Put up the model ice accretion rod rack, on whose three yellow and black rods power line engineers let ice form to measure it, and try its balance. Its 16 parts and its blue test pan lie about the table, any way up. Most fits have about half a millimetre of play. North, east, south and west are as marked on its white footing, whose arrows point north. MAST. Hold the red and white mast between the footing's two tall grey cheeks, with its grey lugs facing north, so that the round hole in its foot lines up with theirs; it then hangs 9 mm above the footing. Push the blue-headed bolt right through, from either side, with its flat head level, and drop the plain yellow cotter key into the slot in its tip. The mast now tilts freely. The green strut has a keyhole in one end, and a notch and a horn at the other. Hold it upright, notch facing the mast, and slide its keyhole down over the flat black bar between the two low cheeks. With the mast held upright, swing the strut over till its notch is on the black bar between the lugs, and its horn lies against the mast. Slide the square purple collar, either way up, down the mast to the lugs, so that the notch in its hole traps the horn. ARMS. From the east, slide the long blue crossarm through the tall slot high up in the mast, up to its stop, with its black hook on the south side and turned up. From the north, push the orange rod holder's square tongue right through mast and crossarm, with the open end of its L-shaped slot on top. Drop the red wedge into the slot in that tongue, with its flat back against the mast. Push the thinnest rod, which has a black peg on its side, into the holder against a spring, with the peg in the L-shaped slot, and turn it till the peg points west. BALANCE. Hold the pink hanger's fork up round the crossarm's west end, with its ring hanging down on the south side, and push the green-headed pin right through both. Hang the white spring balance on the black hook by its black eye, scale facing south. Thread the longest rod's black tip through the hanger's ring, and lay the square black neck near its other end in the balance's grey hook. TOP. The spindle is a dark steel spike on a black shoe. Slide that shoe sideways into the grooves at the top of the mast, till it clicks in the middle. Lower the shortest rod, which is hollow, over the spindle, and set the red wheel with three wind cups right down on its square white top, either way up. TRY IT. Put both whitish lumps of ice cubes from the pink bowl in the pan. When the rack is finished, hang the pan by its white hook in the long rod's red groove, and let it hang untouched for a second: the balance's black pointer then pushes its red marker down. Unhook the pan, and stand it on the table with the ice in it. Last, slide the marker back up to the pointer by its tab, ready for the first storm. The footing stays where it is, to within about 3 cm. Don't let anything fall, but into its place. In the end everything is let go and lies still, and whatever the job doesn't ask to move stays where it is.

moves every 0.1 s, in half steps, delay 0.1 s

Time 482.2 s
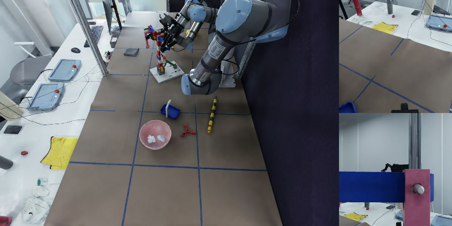C554 R446682565411498455455499589018 L482665499439572468454501589024

hold
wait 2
L500500500500500500520
L500498500500500500520
L500500500500500500520
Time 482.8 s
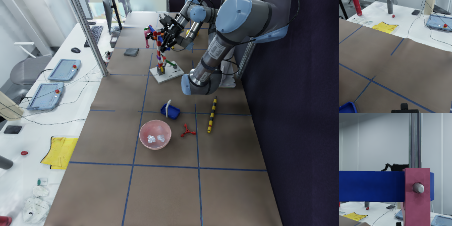C554 R446682565411498455455499589018 L482665499439572467454501589024

L500500500500500500520
L500500500500500500514
hold
hold
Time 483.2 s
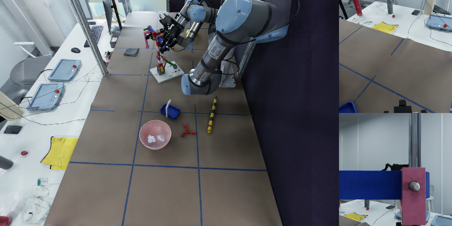C554 R446682565411498455455499589018 L482665499439572467454501589044

hold
hold
hold
hold
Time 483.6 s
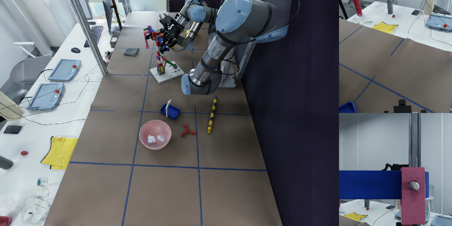C554 R446682565411498455455499589018 L482665499439572467454501589044

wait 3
L494490496
L488480493
L471460483
L455444476
L453444474
L453448476
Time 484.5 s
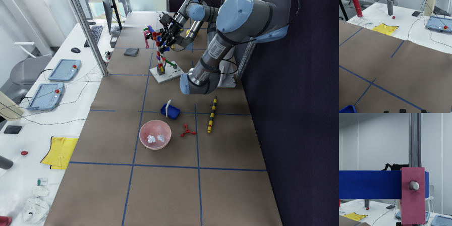C554 R446682565411498455455499589018 L479661497439572467454501589044

L465462484
L477476489
L488486495
L494492498
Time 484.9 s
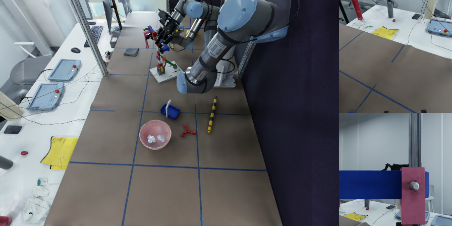C554 R446682565411498455455499589018 L475657495439572467454501589044

L498496500
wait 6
L498506492
L488518471502504496500
L475534439504510494500
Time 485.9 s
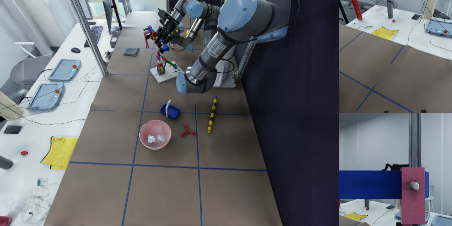C554 R446682565411498455455499589018 L474656495439572468454501589044

L463550402505518490500
L457556366507526488500
L457552336509532487500
L464538318509538487500
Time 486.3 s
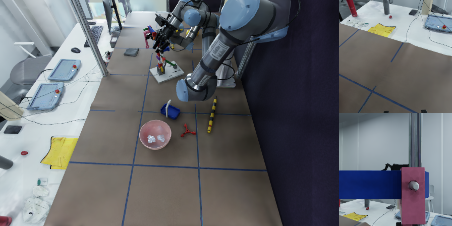C554 R446682565411498455455499589018 L470661485440575473460500591044

L478516311509544489500
L494494316508546494500
L509476333508544498500
L519468361506540500500
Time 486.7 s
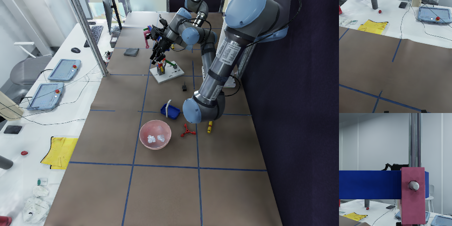C554 R446682565411498455455499589018 L467664463440579486476498597044

L521468397504530500500
L517476433502520500500
L510486459500512500500
L505492478500506500500
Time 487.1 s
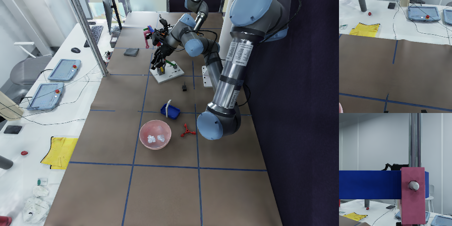C554 R446682565411498455455499589018 L469661450439579497489496599044

L503498488
L502500494
hold
hold
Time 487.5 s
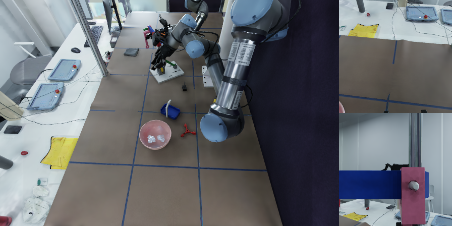C554 R446682565411498455455499589018 L469660448439579498491496600044

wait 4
L500504502500502500500
L504516506498506498500
L511536513496514496500
L521564521492526492500
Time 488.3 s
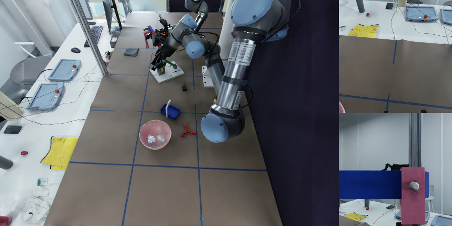C554 R446682565411498455455499589018 L469660448439579498492496600044

L534592530489536489500
L548618536487548487500
L564642537485558485500
L580660536485568483500
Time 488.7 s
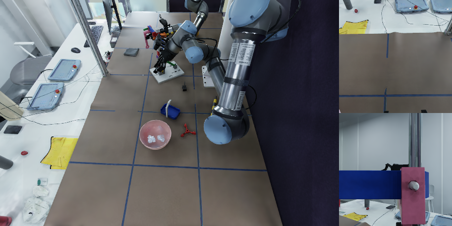C554 R446682565411498455455499589018 L472670451442581503505500600044

L600676531483576481500
L619686522483584481500
L641692511485590481500
L660694498485594483500
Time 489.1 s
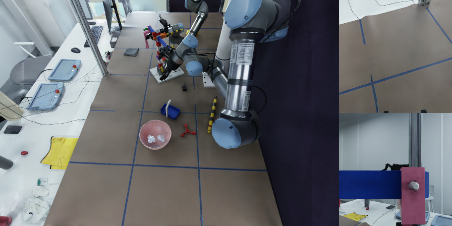C554 R446682565411498455455499589018 L483690455451586514535505594044

L679688481487600483500
L643642478491576488500
L654632464493578488500
L663622447495582490500
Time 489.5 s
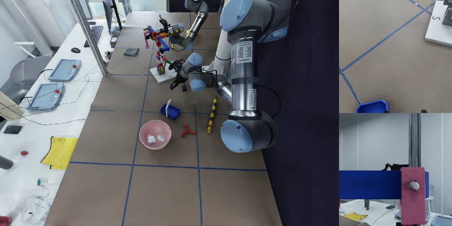C554 R446682565411498455455499589018 L502711454464590525568506573044

L685620430497590490500
L700612411501596490500
L707596395504598492500
L704576381508596492500
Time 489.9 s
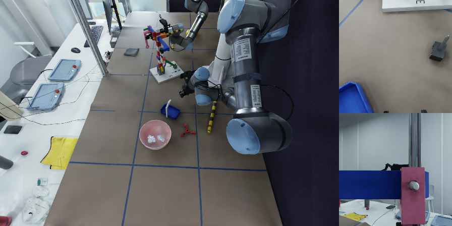C554 R446682565411498455455499589018 L522726447479591534589504545044

L696556372510592493500
L681534368512588495500
L665516369512582495500
L646502374512574497500
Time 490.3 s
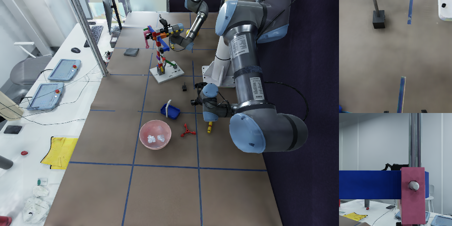C554 R446682565411498455455499589018 L546733433496590542600500508044

L624492383512564497500
L601486399512554497500
L580484416510542497500
L557486437508530498500
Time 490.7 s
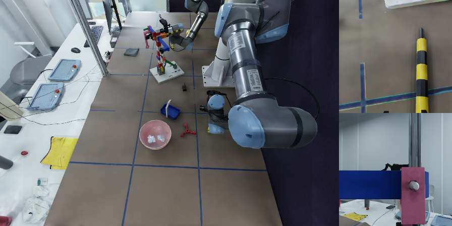C554 R446682565411498455455499589018 L561733419510588546598500480044

L536490458506520500500
L521496475504512500500
L511498485502506500500
L506500492
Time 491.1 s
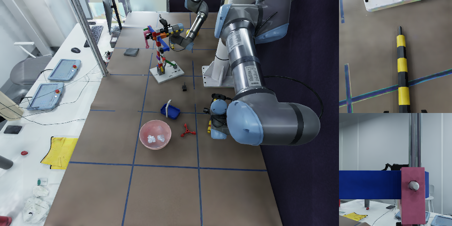C554 R446682565411498455455499589018 L566732414515587548596500471044

L504500496
L504500496
L502502498
hold
